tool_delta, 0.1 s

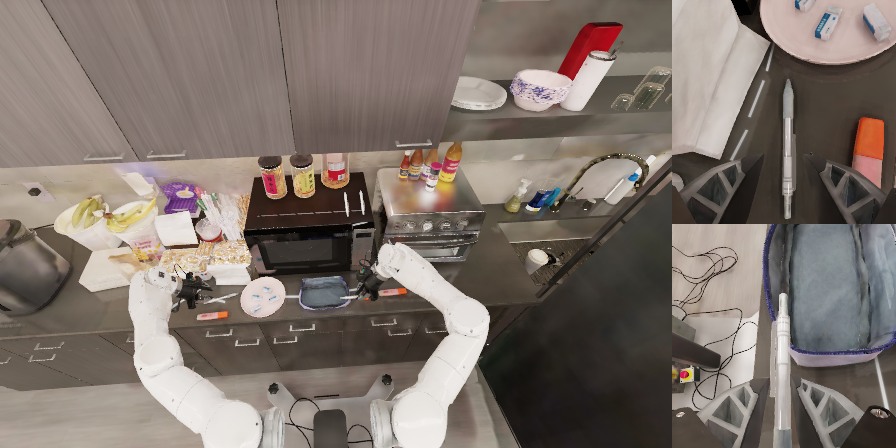R 79 1048 561, -48 87 -13, -12 8 99, 13. L -523 1059 579, 42 86 30, 33 17 -93, 28. Camera 1129, -1 74 67, 100 1 0

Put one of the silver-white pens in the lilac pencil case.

R561510533502501503487 L500500500500500500502
